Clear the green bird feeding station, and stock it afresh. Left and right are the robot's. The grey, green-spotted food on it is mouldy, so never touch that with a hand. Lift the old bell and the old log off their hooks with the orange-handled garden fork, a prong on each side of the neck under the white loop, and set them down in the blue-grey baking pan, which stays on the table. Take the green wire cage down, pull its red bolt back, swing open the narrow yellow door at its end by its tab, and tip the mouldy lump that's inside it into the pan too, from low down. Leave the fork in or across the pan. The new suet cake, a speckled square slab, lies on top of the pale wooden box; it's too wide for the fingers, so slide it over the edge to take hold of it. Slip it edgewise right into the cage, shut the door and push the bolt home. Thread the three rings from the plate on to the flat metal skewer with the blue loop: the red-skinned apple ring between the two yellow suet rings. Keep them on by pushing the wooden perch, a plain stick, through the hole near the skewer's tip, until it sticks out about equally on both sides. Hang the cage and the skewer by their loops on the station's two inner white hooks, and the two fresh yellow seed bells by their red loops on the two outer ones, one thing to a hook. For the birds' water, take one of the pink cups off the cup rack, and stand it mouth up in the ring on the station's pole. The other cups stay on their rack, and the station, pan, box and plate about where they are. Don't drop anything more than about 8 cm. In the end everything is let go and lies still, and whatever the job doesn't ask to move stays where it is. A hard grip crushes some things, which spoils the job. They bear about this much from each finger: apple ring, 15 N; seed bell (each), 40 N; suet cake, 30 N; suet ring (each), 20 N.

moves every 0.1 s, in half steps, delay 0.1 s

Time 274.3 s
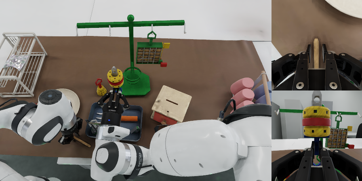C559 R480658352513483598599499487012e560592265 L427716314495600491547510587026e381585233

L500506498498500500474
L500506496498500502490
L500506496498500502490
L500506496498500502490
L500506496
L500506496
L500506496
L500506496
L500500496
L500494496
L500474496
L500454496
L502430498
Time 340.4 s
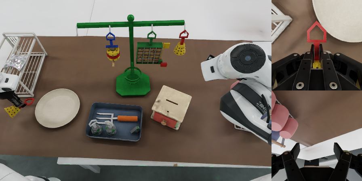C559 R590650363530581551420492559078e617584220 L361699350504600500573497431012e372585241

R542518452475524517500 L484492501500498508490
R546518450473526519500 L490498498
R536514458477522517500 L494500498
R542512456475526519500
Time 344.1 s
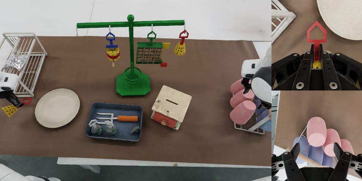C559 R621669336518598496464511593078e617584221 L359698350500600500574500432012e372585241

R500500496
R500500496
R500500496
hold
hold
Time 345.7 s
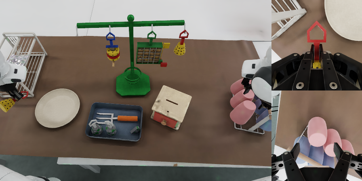C559 R621669336518598495464511592078e617584221 L362682351476597500580520444012e376585235

L493404512514472543490
L495410516520472541490
L499412518522474539490
L501416522526476537490
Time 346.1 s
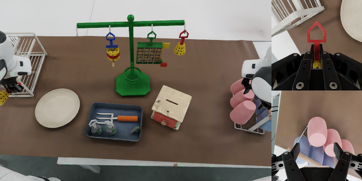C559 R621669336518598495464511592078e617584221 L362668354456590506580542458012e380585232

L505418524530478537490
L507422528534480535490
L511426530535482532490
L515432529537484528490
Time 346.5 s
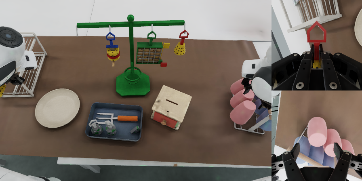C559 R621669336518598495464511592078e617584221 L363656358440579516574562474012e384585230

L519438531537486526490
L524444533539488522490
L528450537541490520490
L532458539545494518490
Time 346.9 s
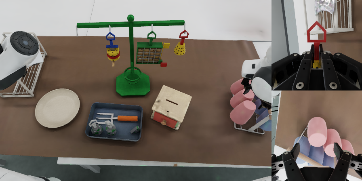C559 R621669336518598495464511592078e617584221 L367645363430566528567574494012e386585229

L536464538547498516490
L540474538547500514490
L544478534546502510490e540500492
L547482532546504508490e540500490
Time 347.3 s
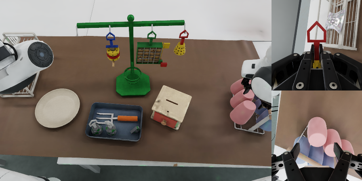C559 R621669336518598495463511592078e617584221 L372638370425551542561578514012e389585228

L549484532546506506490
L551490530546508504490
L555494528546508502490
L559498527544510498490
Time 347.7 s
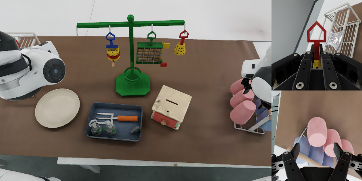C559 R621669336518598495463511592078e617584221 L380633375426536557560573532012e392585227

L561500527544512496490
L565504527544516494490
L567508525544518492490
L573514523544518490490
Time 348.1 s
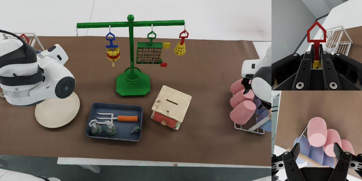C559 R621669336518598495463511592078e617584221 L390631379431521569564562545012e394585226

L575516521542520488490
L579518520540522488490
L581522520537522486490
L583528518535524484490
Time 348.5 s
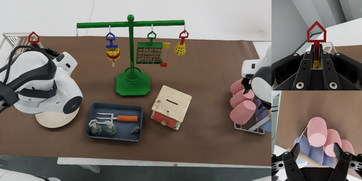C559 R621669336518598495463511592078e617584221 L401630381441506580573547550012e396586226

L587532518533524482490
L589534516533526480490
L591534514531528481490
L597536510531530479490
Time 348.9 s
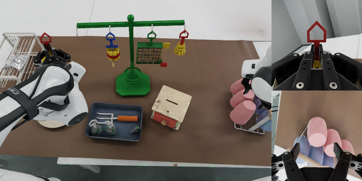C559 R621669336518598495463511592078e617584221 L413631382453494588583530546012e397585227

L598538506531530479490
L600540501529532477490
L596540502525530479490
L574536503517522483490
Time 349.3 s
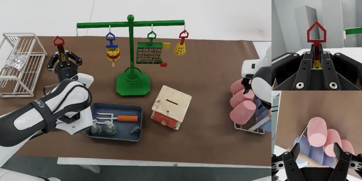C559 R621669336518598495463511592078e617584221 L427633381467483593593513535012e399584230

L563534513513518485490
L553530522511516487490
L543528522508514490490
L533528531504508492490
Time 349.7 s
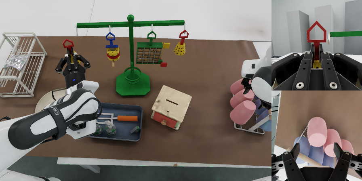C559 R621669336518598495463511592078e617584221 L435635381476476594597504526012e400582235

L526524535500504496490
L522520537
L518518541
L514518541
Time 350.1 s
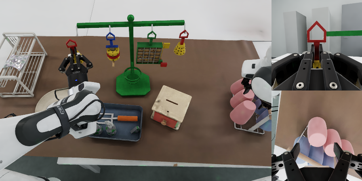C559 R621668336518598495463511592078e617584220 L437636383479475594597503522012e401582238

L510518544
L506520546
L504520544
L504520540e507492558
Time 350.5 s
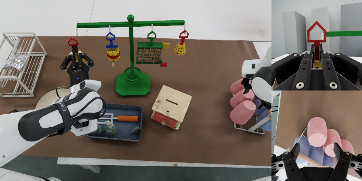C559 R621668336518598495463511592078e617584220 L438636385479475595598503522012e401581241

L504520534e504492552
L505520528
L511520524
L515518521
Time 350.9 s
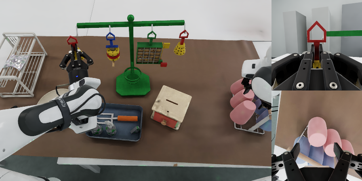C559 R621668336518598495464511592078e617584220 L437636387479475594597502523012e401581243

L513518519
L509518516
L502514510
L500508504
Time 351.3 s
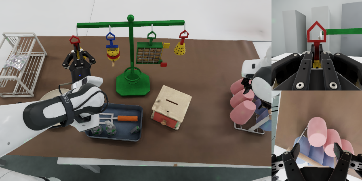C559 R621668336518598495463511592078e617584220 L439638389478476595597502523012e402580247

hold
L498496494
L496494492
L496494492
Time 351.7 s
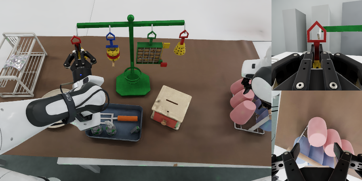C559 R621668336518598495463511592078e617584220 L439639390478477595597502523012e403580249

L496494494
L496494494
L496494492
L496494494
L496496494
L496500494
L496504494
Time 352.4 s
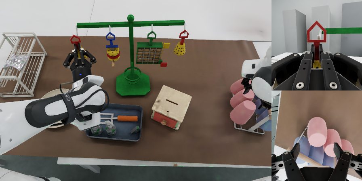C559 R621668336518598495463511592078e617584220 L439638390478476595597501523012e402580248

L496506494
L498506496
L498504498
hold
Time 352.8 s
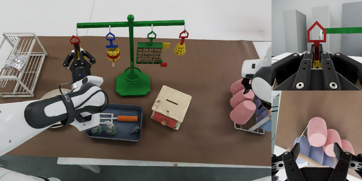C559 R621668336518598495464511592078e617584220 L438638390478476595597502523012e402580248

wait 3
L500502504500500498490
L500502508
L499502518498500496490
L499504528
L502504538496500496490
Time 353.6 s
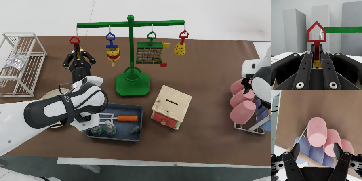C559 R621668336518598495464511592078e617584220 L438638390478477595597501523012e402580248

L504504546
L508506552
L511510556498500498490
L511516556
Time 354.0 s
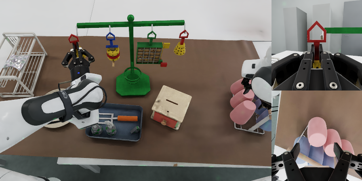C559 R621668336518598495464511592078e617584220 L437638392477478595597500524012e402580248

L511520558
L511522556
L510520554
L510516548
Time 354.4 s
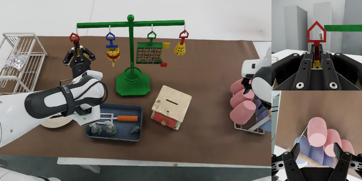C559 R621668336518598495464511592078e617584220 L437640395476480595597499524012e403580252

L510514544
L510510538
L510506534
L507506532
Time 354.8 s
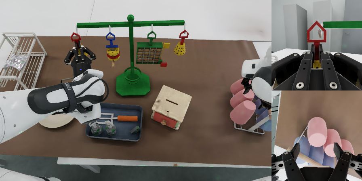C559 R621668336518598495464511592078e617584220 L437641397476481595597500524012e403580255

L507508530
L505516528
L507522520
L507522514
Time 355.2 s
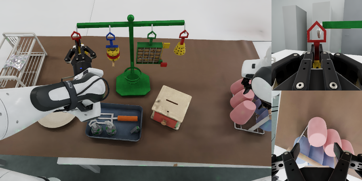C559 R621668336518598495464511592078e617584220 L437641399477479595597500524012e404580257

L508520508
L508516506
L508512506
L508510504e495500516
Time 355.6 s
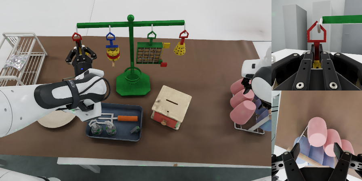C559 R621668336518598495464511592078e617584220 L437644400476479595597500524012e404580260

L508508504e495500514
L508508504
L508508504
L508508504
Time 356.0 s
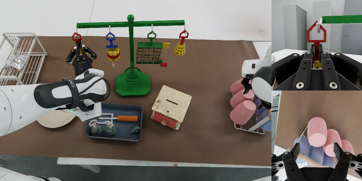C559 R621668336518598495464511592078e617584220 L437644400477479595597499524012e404580261

L506508502
L506506502
L504502502
hold
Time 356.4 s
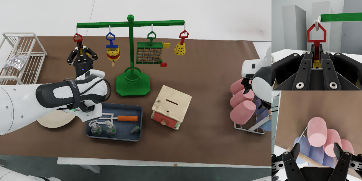C559 R621668336518598495464511592078e617584220 L438645400477479595597500523012e404580262

hold
hold
hold
R502510500 L500500500498500500524
R504520500 L500500500498500500524
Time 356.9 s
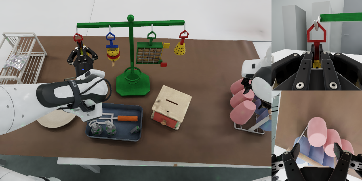C559 R621669336518598495464511592078e617584220 L438645400477479595597500523012e404580262

R508542500 L500500500498500500524
R512560501 L500500500498500500514
R516572503
R520578505
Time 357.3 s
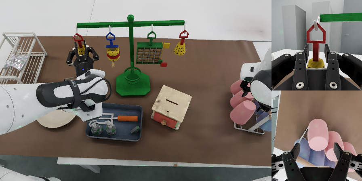C559 R621674335517598494464512592078e618584221 L439645401477479595597499523036e404580262

R522568507
R522558509
R523542511 L500500492
R521530513 L501502486
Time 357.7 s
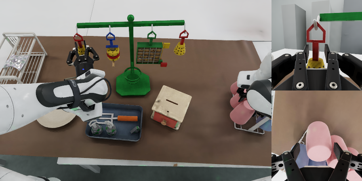C559 R622683333516599495463511592078e618584221 L439645401477479595597499523036e404580262

R521520513 L505504470
R521514515 L508508454
R521510513 L509514432
R521508513 L506514414
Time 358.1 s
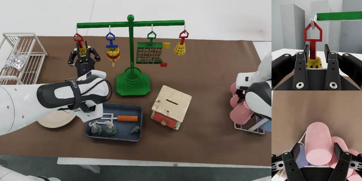C559 R622685333516599495463511592078e618584222 L441646399479480596598500522036e404580262

R521508513502500494460 L500508410
R521508513502500494460 L494502414
R517508511500500496460 L485496435504494502500
R512508505498500496460 L478494453504494502500
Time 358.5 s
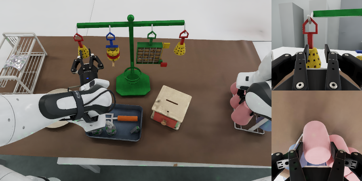C559 R623685335517598496463510592064e618584223 L445649391480481596598500520036e404580258

R508506504498500498460 L476494467504494500500
R506506500498500498460 L477494473502494500500
R504500500 L479494475502494500500
R504492500 L479494477502494500500e487500485
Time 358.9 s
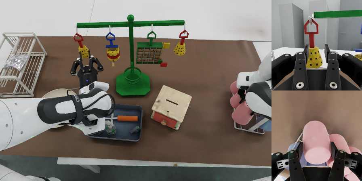C559 R624685335517598496464510593064e617583223 L444649389480480596598500520036e403580256

R504470500 L481494477502494500500e487500487
R504450500 L489494482
R504420500 L494496490
R500394500 L496498498
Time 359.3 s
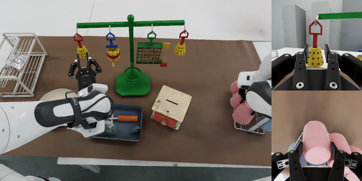C559 R625684335518598496464511593064e617583223 L442648386478479595597500523036e402580255

R496402498 L496500504
R490396494 L498504506
R486398491500496506490 L502504506
R481402489500496508490 L504504504
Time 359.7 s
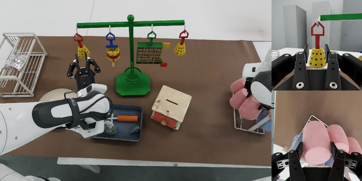C559 R627673337522598495466512593064e617583222 L441647386477479595597500523036e401580254

R477408487500494510490 L506504504
R475420487498494510490 L504504504
R473430485498494510490 L504504504
R473440485498494510490 L504504504
